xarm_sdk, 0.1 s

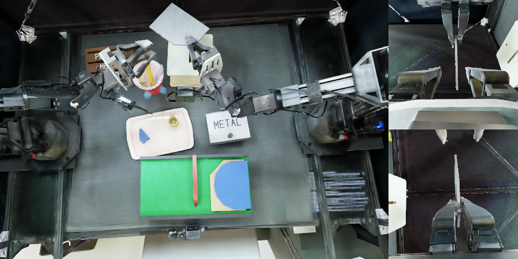R 193 -23 276, 87 50 -2, 2 0 100, 4. L 172 80 282, 49 -87 0, 1 0 -100, 39. Camera -168 -18 852, 21 -1 -98, -6 -100 -1
right.set_servo_cartesian([193.0, -23.4, 276.1, 91.2, -0.5, 119.8])
right.set_gripper_position(50)
left.set_servo_cartesian([172.1, 80.1, 282.4, -89.8, 0.6, -150.7])
left.set_gripper_position(495)

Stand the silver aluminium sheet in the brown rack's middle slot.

right.set_servo_cartesian([196.0, -22.6, 284.0, 90.3, -0.7, 119.8])
right.set_gripper_position(0)
left.set_servo_cartesian([181.9, 70.7, 281.3, -90.5, 0.4, -150.1])
left.set_gripper_position(500)
